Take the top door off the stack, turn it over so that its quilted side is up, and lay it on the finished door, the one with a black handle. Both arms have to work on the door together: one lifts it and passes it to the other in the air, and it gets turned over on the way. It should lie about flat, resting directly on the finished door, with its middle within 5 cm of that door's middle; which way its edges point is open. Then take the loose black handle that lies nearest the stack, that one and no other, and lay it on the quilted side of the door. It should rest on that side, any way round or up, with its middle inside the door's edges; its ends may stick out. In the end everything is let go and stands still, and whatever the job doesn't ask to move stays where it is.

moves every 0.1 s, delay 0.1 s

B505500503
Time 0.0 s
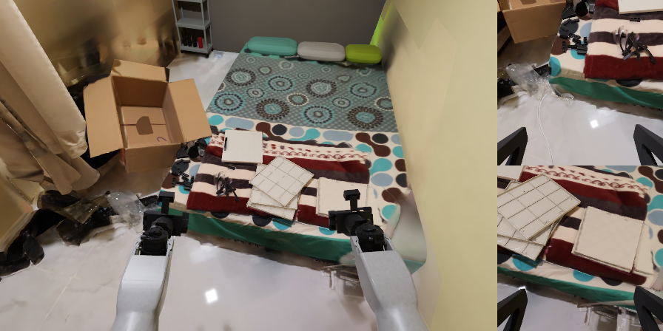C549 R585691363507562578599486503089e579657213 L435689359488563577599516502089e450656209 E500549

B510499501
R502499501 B515499501
R502499500 B518498501
B519498500
B520498500
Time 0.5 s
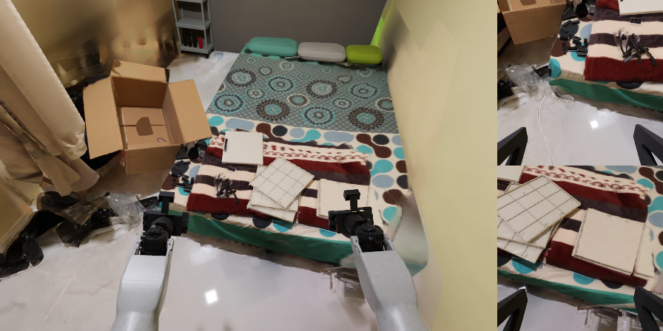C549 R587683364507562578599486503089e581648213 L437681360488563577599516502089e452648210 E500549

B520497500
B520497500
B520497500
B520497500
B520497501
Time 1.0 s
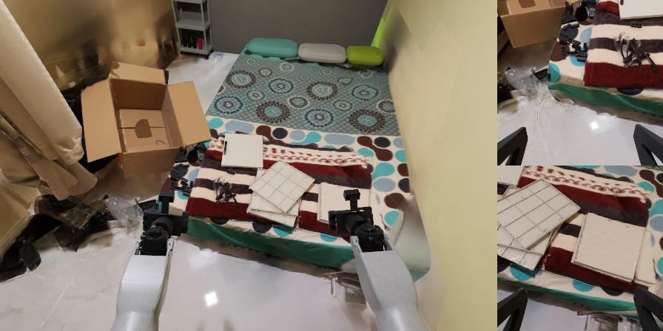C548 R585688363507562578599486502089e578653212 L435686361489563577599516501089e448653210 E500549

B520497500
B519497500
B519497500
B519498500
B520498500
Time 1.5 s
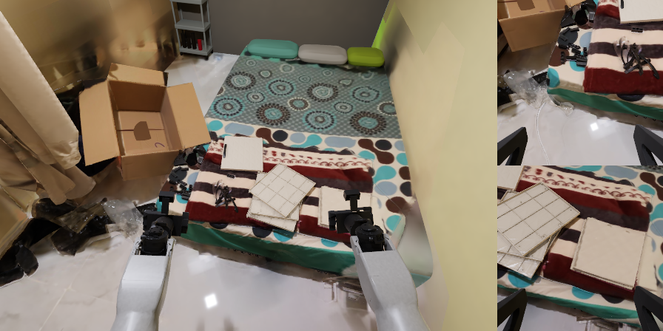C548 R582686362505562578599486505089e579652211 L432684355487563576599516504089e450652205 E500549

B520498500
B520497500
B520497500
B520497500
B520497500
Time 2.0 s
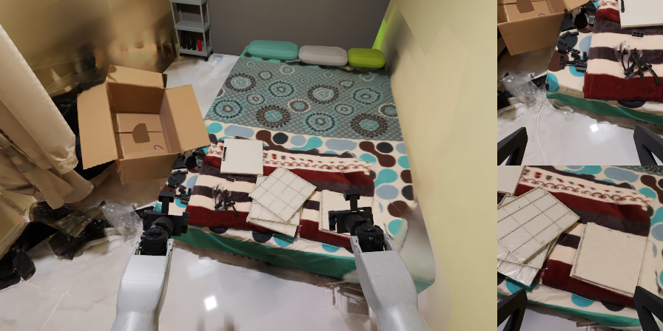C549 R585685362507562578599486503089e579651210 L435684358488563577599516502089e450651207 E500549

B520497500
B520497500
B519497500
B519497500
B519497500
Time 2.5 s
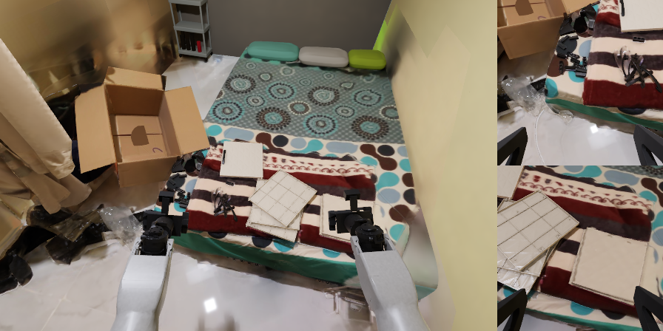C549 R587689362507562578599486503089e581655211 L437688359488563577599516502089e451655208 E500549

B520497500
B520497500
B520497500
B520497500
B520497500
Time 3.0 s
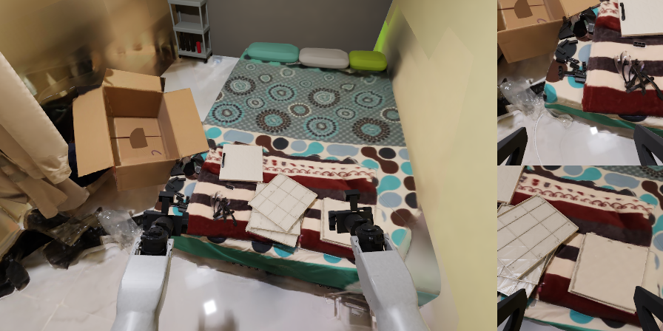C547 R584684370506562578599486504089e579650218 L434682364487563577599516503089e450649214 E500549

B519498500
B519498500
B519498500
B520497500
B520497500
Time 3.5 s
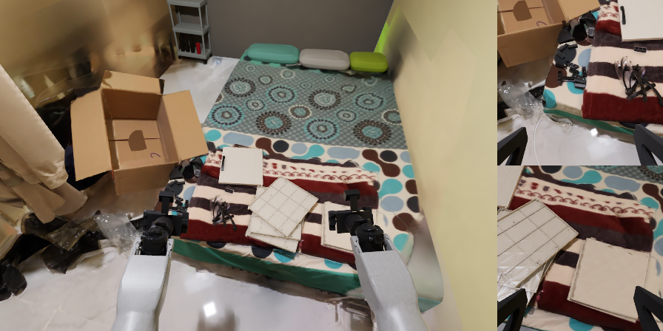C548 R587687364507562578599486502089e580653213 L437685361489563577599516501089e451653210 E500549

B520497500
B520497500
B520497500
B520497500
B520497500
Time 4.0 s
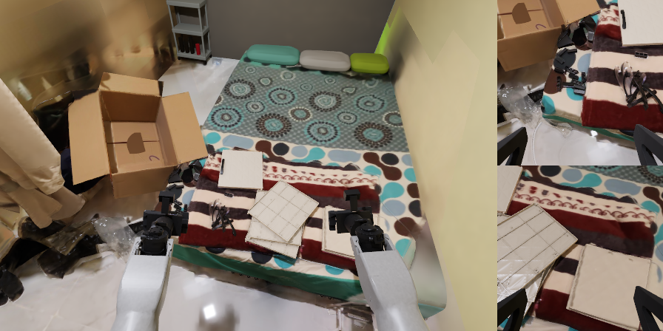C549 R586689362506562578599486503089e580654211 L436687358488563577599516503089e451654207 E500549

B519497500
B519497500
B519497500
B520497500
B520497500
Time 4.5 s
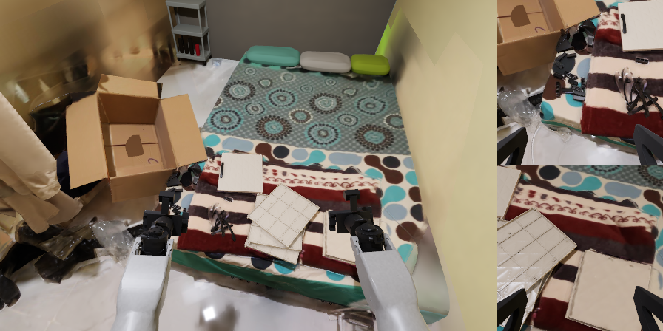C549 R585688363507562578599486503089e579653212 L434686359488563577599516502089e449653209 E500549

B520497500
B520497500
B520498500
B520498500
B519498500
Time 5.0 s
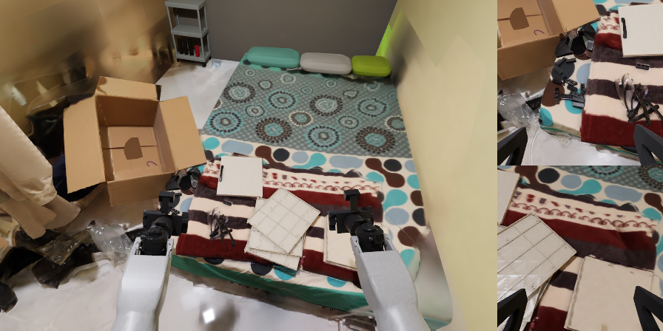C549 R586688361507562578599486503089e580654210 L436686358488563577599516502089e451653207 E500549

B519497500
B519497500
B520497500
B520497500
B520497500
